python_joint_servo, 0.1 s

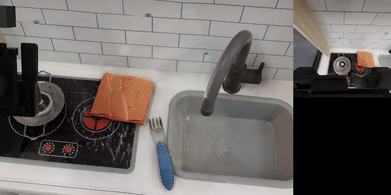R joints 16 82 53 -15 11 10, 366 76 116, 74 0 -68, 1 -100 1, 64. Camera 74 -158 586, 55 5 -83, 10 -100 0
arm.servo_j([0.276, 1.435, 0.928, -0.256, 0.200, 0.174])
arm.gripper.move(0.064)

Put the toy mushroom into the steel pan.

arm.servo_j([0.276, 1.421, 0.948, -0.303, 0.200, 0.184])
